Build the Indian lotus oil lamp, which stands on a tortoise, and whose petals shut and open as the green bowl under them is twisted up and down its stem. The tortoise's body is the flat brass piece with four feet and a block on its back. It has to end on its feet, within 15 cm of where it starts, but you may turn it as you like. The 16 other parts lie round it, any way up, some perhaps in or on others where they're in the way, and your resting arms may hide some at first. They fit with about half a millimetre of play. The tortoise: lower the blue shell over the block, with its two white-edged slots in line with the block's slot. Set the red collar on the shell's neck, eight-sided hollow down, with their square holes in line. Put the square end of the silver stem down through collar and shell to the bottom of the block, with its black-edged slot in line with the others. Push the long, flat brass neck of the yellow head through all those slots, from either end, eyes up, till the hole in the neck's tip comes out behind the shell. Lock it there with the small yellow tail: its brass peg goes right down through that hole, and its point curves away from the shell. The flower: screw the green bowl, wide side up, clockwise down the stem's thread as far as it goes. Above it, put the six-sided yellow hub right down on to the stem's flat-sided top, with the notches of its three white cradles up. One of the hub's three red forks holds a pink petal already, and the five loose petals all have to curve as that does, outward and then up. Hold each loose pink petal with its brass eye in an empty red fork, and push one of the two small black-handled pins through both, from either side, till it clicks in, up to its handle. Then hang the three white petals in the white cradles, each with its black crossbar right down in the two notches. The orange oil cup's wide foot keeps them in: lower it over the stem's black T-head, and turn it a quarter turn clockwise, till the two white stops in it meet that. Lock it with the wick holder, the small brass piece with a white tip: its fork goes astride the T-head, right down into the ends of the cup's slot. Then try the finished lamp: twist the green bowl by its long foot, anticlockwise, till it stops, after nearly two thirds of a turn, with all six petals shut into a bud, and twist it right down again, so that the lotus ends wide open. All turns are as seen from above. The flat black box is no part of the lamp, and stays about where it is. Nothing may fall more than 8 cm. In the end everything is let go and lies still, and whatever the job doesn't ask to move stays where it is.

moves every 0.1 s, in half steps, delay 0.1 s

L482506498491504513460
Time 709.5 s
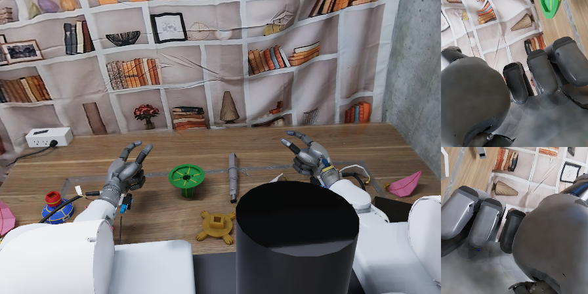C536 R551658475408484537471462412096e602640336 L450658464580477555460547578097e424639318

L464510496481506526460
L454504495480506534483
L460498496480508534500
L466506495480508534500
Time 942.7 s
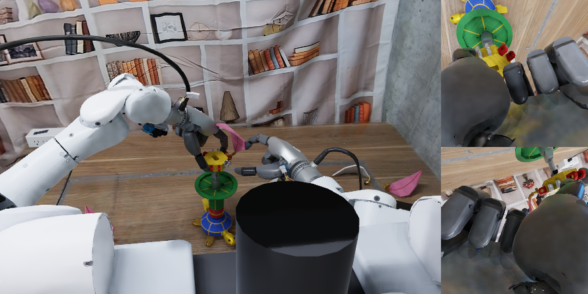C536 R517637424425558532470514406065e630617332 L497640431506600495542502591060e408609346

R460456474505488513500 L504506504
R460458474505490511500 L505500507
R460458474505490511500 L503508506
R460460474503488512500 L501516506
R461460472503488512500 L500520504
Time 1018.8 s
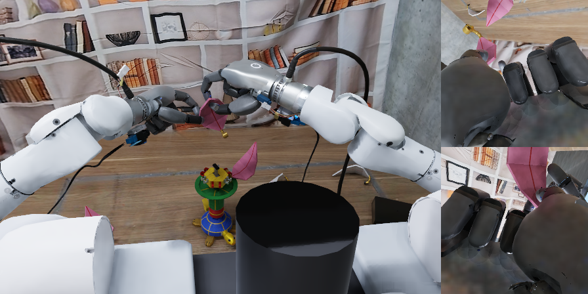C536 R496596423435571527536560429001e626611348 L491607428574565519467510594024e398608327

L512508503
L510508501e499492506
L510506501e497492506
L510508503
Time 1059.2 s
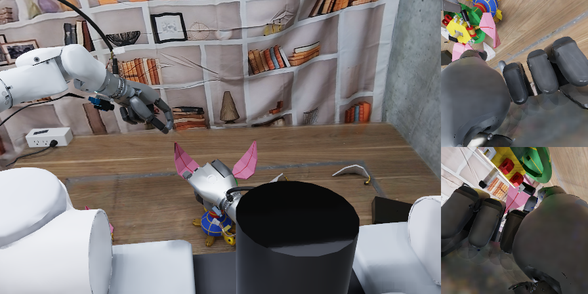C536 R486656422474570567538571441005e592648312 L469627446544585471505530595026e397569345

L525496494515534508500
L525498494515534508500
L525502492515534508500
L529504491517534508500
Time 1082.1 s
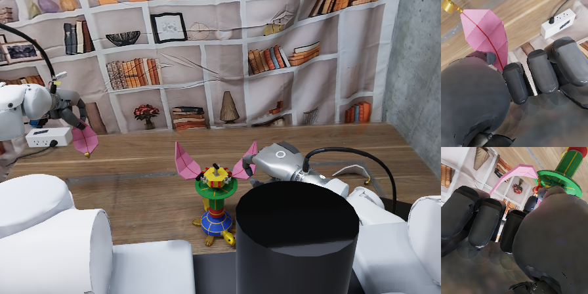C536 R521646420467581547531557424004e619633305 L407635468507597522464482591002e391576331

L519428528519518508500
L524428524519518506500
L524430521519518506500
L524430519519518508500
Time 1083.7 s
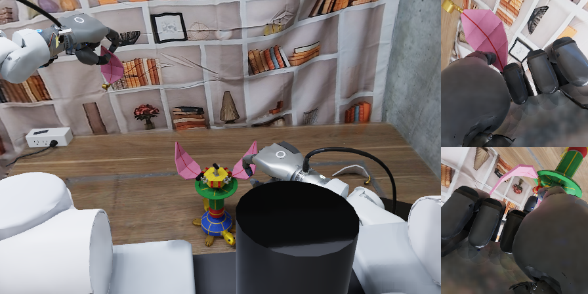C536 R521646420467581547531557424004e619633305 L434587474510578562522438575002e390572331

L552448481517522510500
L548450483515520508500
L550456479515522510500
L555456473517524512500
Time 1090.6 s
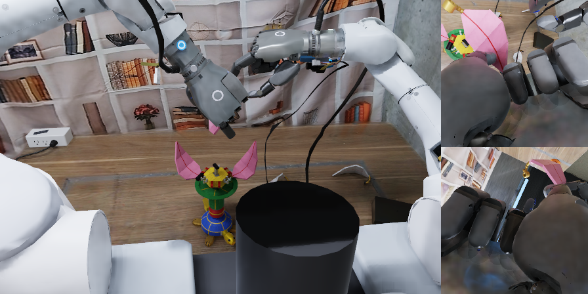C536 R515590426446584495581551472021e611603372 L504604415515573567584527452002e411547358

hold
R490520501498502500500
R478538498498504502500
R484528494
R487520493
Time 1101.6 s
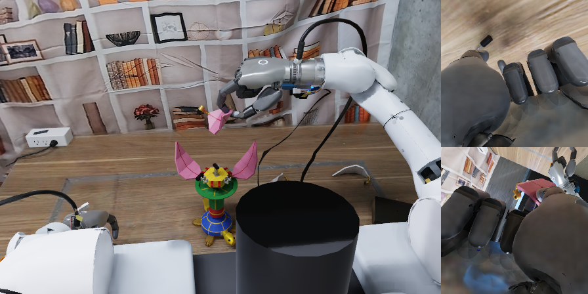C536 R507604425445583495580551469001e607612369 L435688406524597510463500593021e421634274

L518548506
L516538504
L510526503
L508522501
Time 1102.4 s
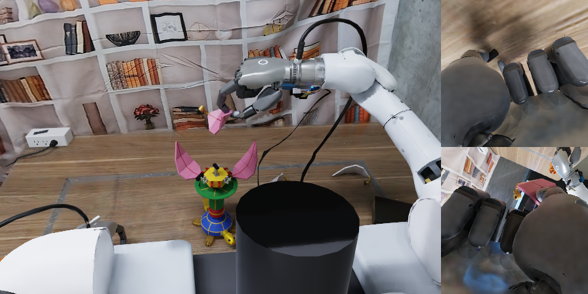C536 R507604425445583495580551469001e607612369 L438700408524597510463500593021e424637276

L506512501
L502506500
L500504500500500500492
L498504500500500500492
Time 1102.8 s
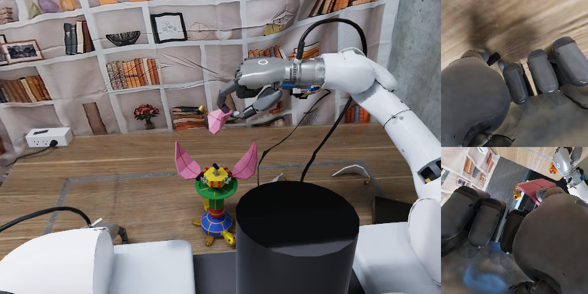C536 R507604425445583495580551469001e607612369 L439702408524596510463500593021e424637277

L498504498498500500482
L500502498498500500486
L500502498500500500493
L500502498500500500493
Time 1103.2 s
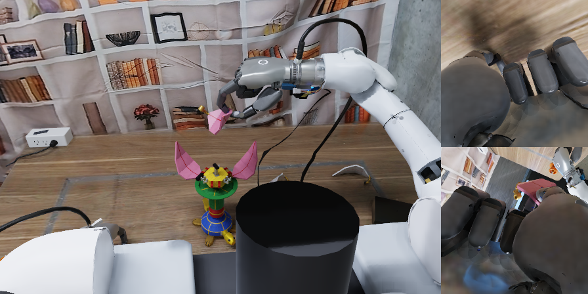C536 R507604425445583495580551469001e607612369 L439702408524597510463500593010e424637277

L500502498500500500493
L498496498
L494492497
L494482497
L496470502
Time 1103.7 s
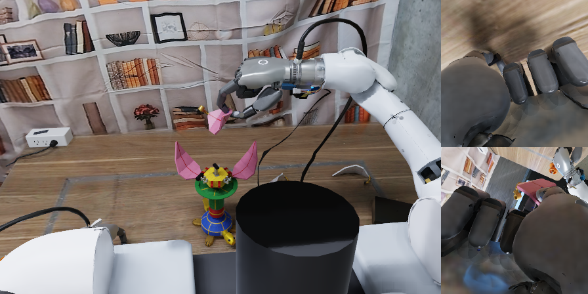C536 R507604425445583495580551469001e607612369 L438702407525597509463501593010e424637277

L502462504
L504458504
L504472502
L500488502
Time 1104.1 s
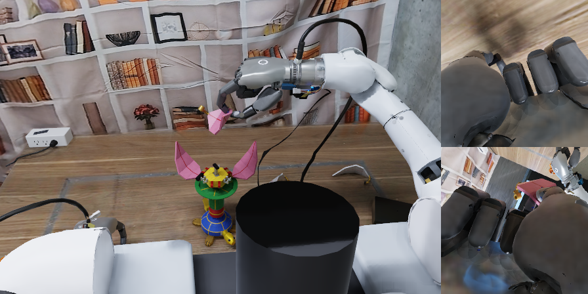C536 R507604425445583495580551469001e607612369 L439695408525597509463500593010e423637276

hold
hold
L498498502
L498498502
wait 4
R499492488489504507500 L514474505514504501493
R499484474477510514500 L529448513530506503493
R498492476483508510500 L526462505522504502493
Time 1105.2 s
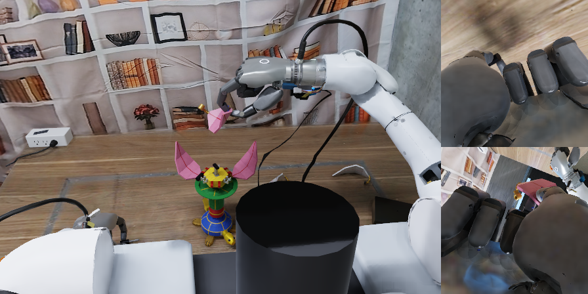C536 R507603424442581491577552464001e609614367 L440691409524596517464493593010e424636274

R497506472483510510500 L534470499522504500493
R495510467476514516500 L544458506534506503493
R497512474485508511500 L538476500520506500493
R497516474485510511500 L536482498518506500493
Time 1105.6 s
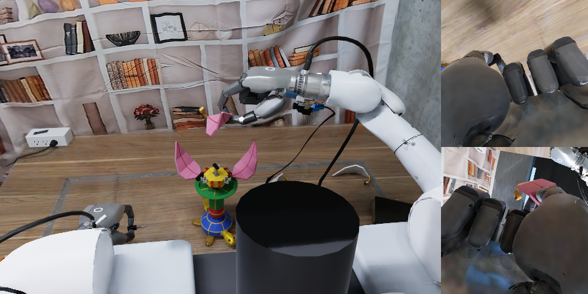C536 R507604419434574485569552450001e613620356 L446682411523591535468473591010e427636269

R497520472478518516500 L537462510532506501493
R496538459476522516500 L547460509538508502493
R494540457476524516500 L548466507536508502493
R496542457478526516500 L547468509534508501493
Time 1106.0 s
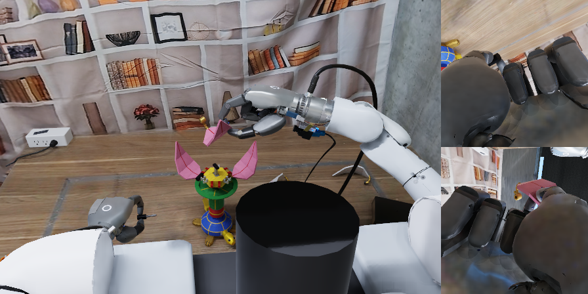C536 R506609414425564485556550434001e616627342 L453673414523581555472451583010e430636266

R496548457480528516500 L547466513536508502493
R494554455480528514500 L549468515536508502493
R494558457480528514500 L549470515536508502493
R494560457483528512500 L547474515536508502493
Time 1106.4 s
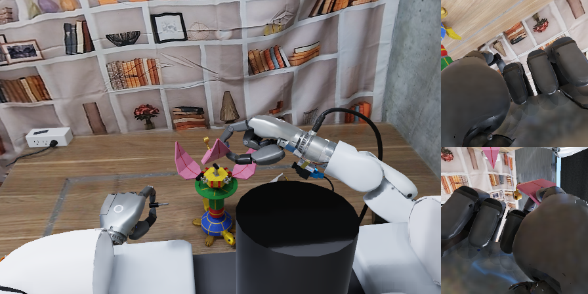C536 R505619407416554494535545418001e617634319 L462664417524563573478430568010e434638268

R492564457485530511500 L545476515534506501493
R491542467489520507500 L531488511522504500493
R491544469489518507500 L531488511520504500493
R495554473489524505500 L535482514528506503493
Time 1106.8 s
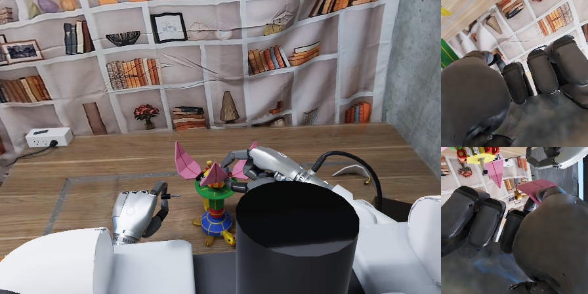C536 R505630402413550506516540410001e613637298 L469659419527547584481417552010e437642273

R491552469487518505500 L533486511524506502493
R493544473491516505500 L529490513522504502493
R496542481494516503500 L529488513524504500493
R494544481492514503500 L531490513522506500493
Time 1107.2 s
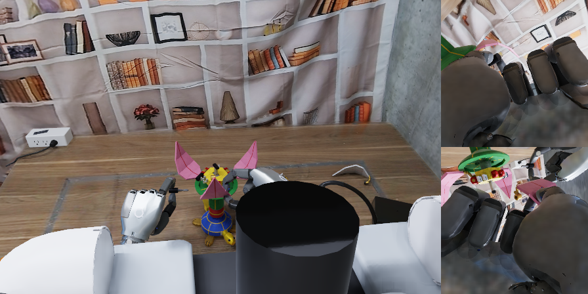C536 R504640398414548516502536407001e608637286 L474656421529531591484408536010e440645280

R495528487494508501500e479500470 L521496510512504501493
R496518498496504502500 L521498508510502501493
R497512508 L525498507514502501493
R499512510498504502500 L527500507512504501493
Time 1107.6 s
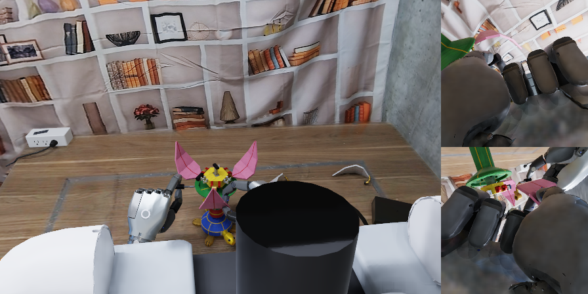C536 R504646396414548519497532405001e604637281 L478654422530521593486405526010e442647286

R497506508 L521500506508502501493
R497506508 L516498502
R499506512 L516502500
R501504514 L516502500
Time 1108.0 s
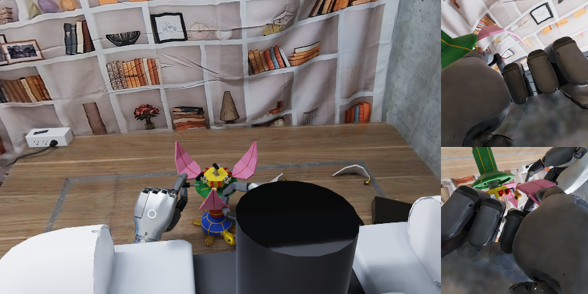C536 R504648398415548520495531405001e603638282 L481654423531518593487404523010e443648289

R501504514 L516502500
R499502512 L514502499
R499500506 L510502499
L506502499
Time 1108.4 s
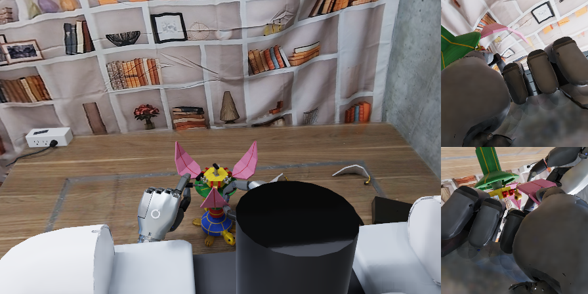C536 R504649400415548521495532405001e603639284 L483654423531518593487404523010e443648290

L504502498
L504502498
L504502498
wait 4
R498502500494502501500 L506500501498498500493
R498502500488506503500 L510500501
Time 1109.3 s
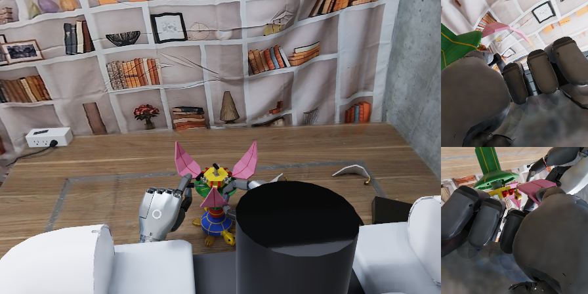C536 R504649401414548520495531405001e602639284 L483654423531518593487404523010e444648290

R498500504492506503500 L514498497
R497500508 L512500499
R499504512 L508498499
R501504514 L506498501
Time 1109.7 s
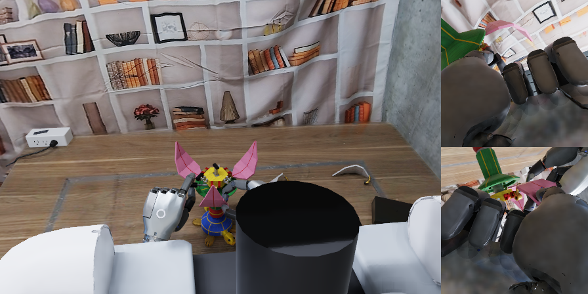C536 R504649402414547520492526404001e600639283 L486654423530519593487404524010e445648289

R501504508 L504498500
hold
hold
hold
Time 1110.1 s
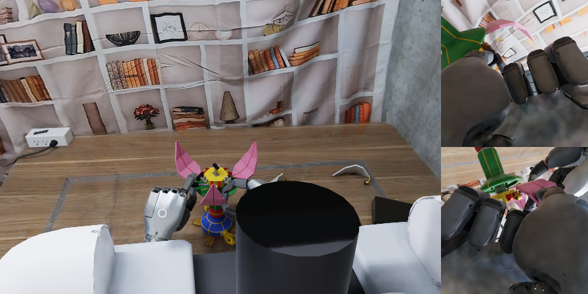C536 R504650403414547520492526404001e600640284 L486654423530519593487404524010e445648289

hold
R502500504498502500500
R501502506
R499500508
R499500508
R499504508
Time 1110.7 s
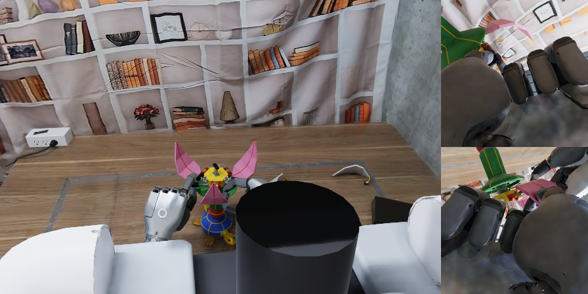C536 R504650404415548521491525404001e600640285 L486654423530519593487404524010e445648289

R499506508
R499504508
R499504510
R499502506
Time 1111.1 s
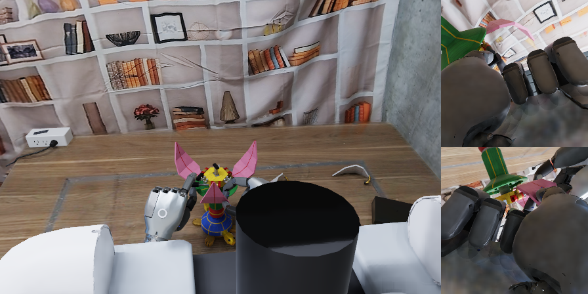C536 R504651406415548521491525404001e599641286 L486654423530519593487404524010e445648289

hold
hold
hold
L504500498498498500493
L510500499
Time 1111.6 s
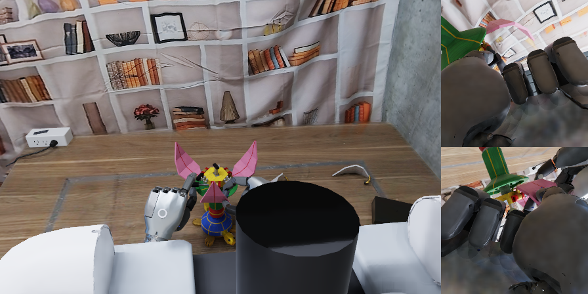C536 R504651407415548521491525404001e599641287 L486654423530519593487404524010e445648289

L512498497
L508498499
L508498501
L508500501
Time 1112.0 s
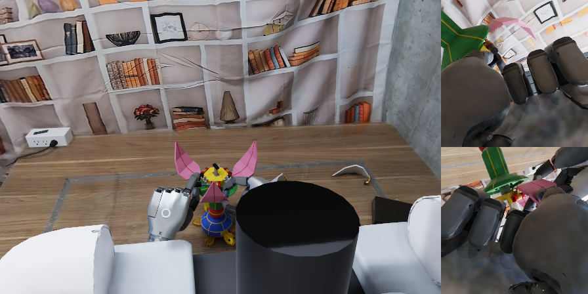C536 R504651407415548521491525404001e599641287 L488654423529520594486404524010e446649288

L510498501
L508498501
L508498501
L508498501
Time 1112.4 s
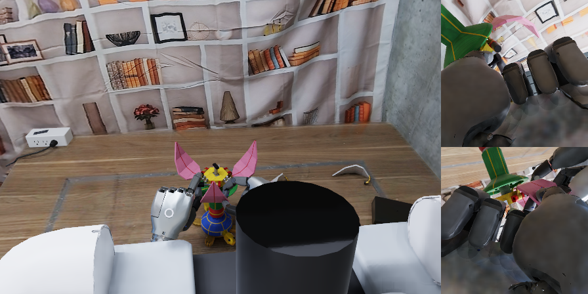C536 R504651407415548521491525404001e599641287 L490654423529520593486404525010e447649288

L510500501
L510500501
L510498501
L510498501
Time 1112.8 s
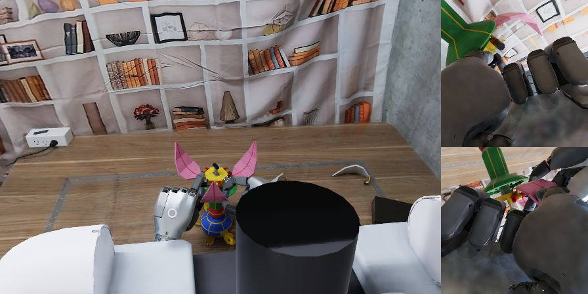C536 R504651407415548521491525404001e599641287 L492653423529520594486404524010e448649288

L510500501
L500500500
hold
hold
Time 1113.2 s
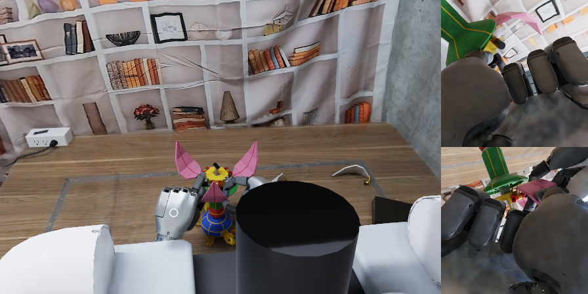C536 R504651407415548521491525404001e599641287 L492653423529520594486404524010e449649289

hold
hold
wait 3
R500500500500500500524 L500500500500498500514
R500500500500500500524 L500500500500498500512
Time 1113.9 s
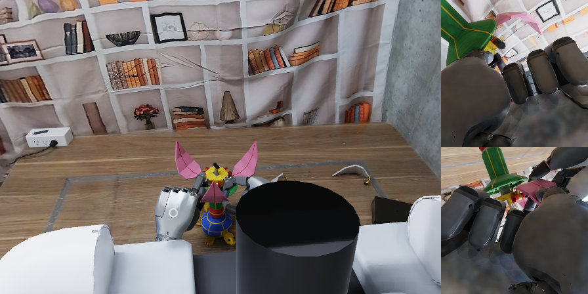C536 R504651407415548521491525404005e599641287 L492653423529520594486404524010e448649289

R512496499500500500514 L488500501500500500509
R526492499 L478504502
R537486496 L474504501
R539480496 L476502502
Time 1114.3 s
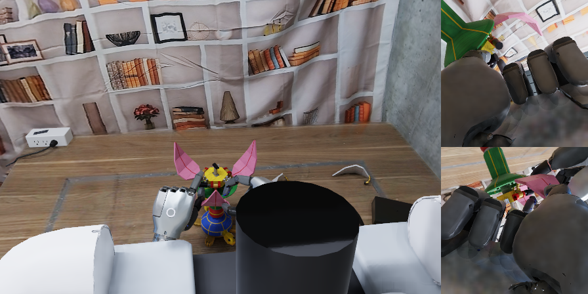C536 R506650406414547520491525404021e601640286 L490653423530520593486404524016e447649288

R537478494 L480500500
R533478495 L484500500
R527482495 L486500501
R522484496 L488500501
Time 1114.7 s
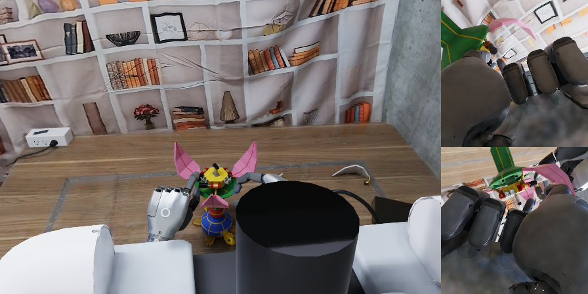C536 R513647404414547520491525404021e604637283 L488653423530520593486404525016e446648288

R518488498 L490500501
R514492499 L492500499
R508496499 L494498501492504497489
R504498500 L493498505482512496489
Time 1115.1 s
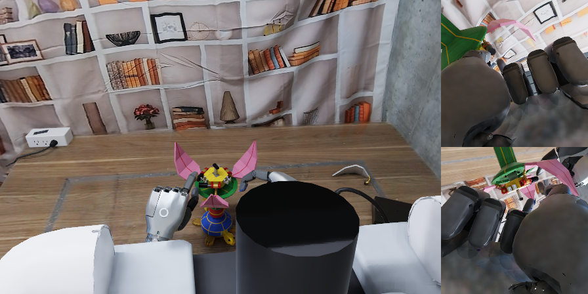C536 R515645404414547520491525404021e606636282 L487653423530520593486404525016e446648288

R502498500 L491494505478514496500
R504496502 L492492503478514496500
R504496502 L494492501480514496500
R502498500 L494492503480514496500
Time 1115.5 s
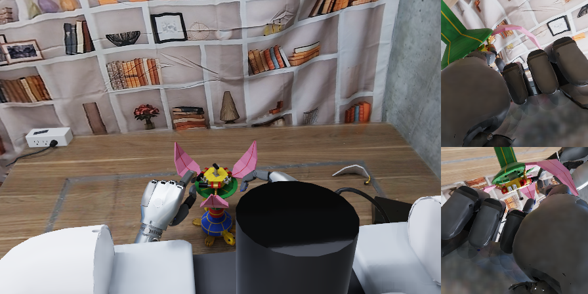C536 R516645404414547520491525404021e606636281 L487653424541534585486411542004e438646287

L497492506480514496500
L502492504480516496500
L500492504488508497500
L495492506
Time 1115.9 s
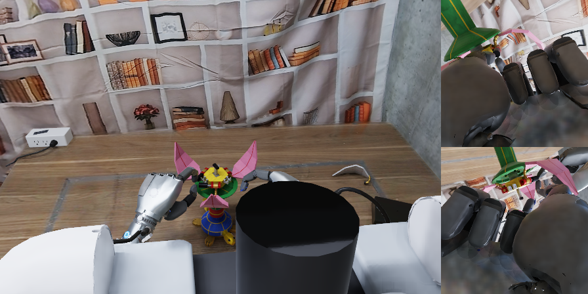C536 R516645404414547520491525404021e606636281 L487653425551544574488418557004e432644287

L496498504
L496500502
L496500502
L496498502
L496498502
hold
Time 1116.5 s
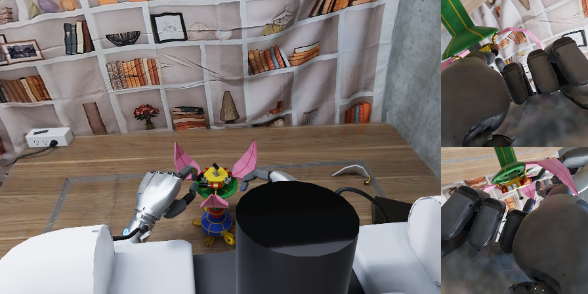C536 R516645404414547521491525404021e606636281 L487653425551544574488419557004e432644287

hold
hold
hold
R494462521498484496516
R486426541497468490516
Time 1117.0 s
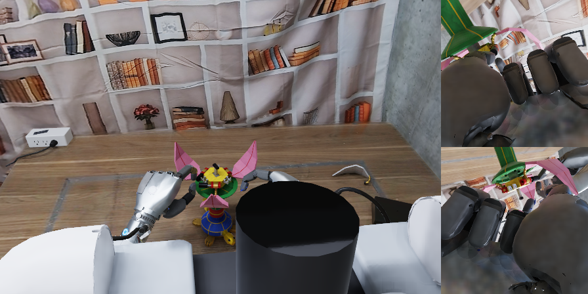C536 R515645404414548517493523403025e607636284 L487652425551544574488419557004e432644287

R490410561504466484507
R490426561504468482500
R486450557502470478500
R484464557500470476500
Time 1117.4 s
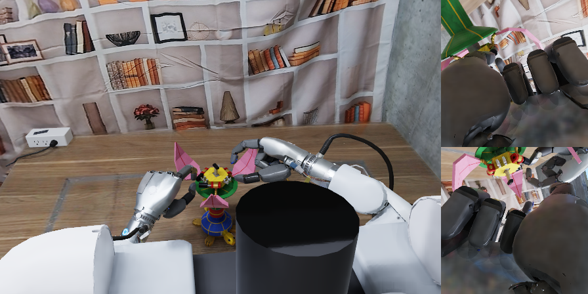C536 R512631413418558496520521404036e613637309 L487652425551544574488419557004e432644287

R482480555499472472500
R484490559501476470500
R482504557499480468500
R483514551499484470500
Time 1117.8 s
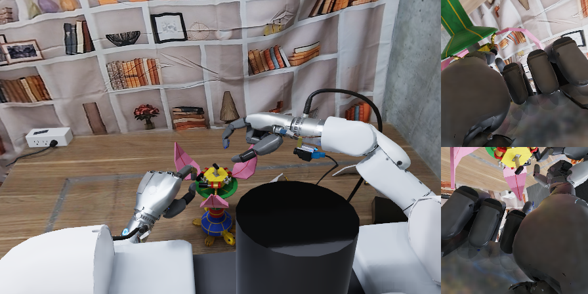C536 R509628423434573481541513410036e615632336 L487652425551544574488419557004e432644287

R488512535500490480500
R491518525499494486500
R492522519497494486500
R492520517497496488500
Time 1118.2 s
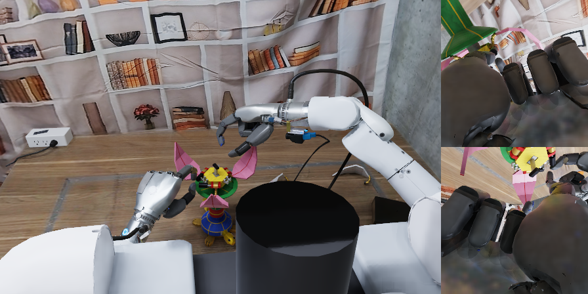C536 R507632430447582476548506413036e613626350 L487652425551544574488419557004e432644287

R493514513499498492500
R493514509499498492500
R493512509499498492500
R493510511501496494500
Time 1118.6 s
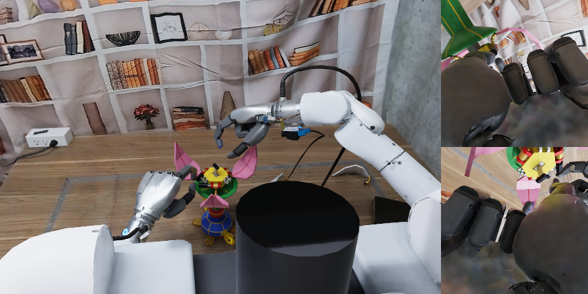C536 R506635432453585475550502413036e611624354 L487652425551544574488419557004e432644287

R495510510499496494500
R495510508499498494500
R495504506
R498502502
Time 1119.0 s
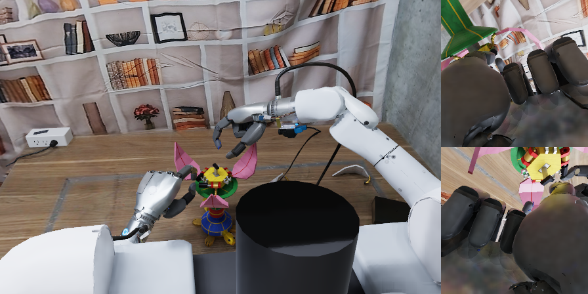C536 R506636434457587474552500414036e609623357 L487652425551544574488419557004e432644287

hold
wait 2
R491516493
R483528488
R482532484
